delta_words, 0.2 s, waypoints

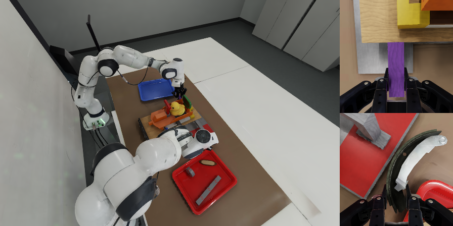R 220 909 411, 18 94 29, 85 0 -53, 31. L 86 882 835, 9 98 -18, -90 0 -43, 25. Camera 951, 0 79 61, 100 0 0

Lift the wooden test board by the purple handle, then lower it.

R right 3 away 3 tipaway 0 close 31 L right 0 tipnear 1 close 25
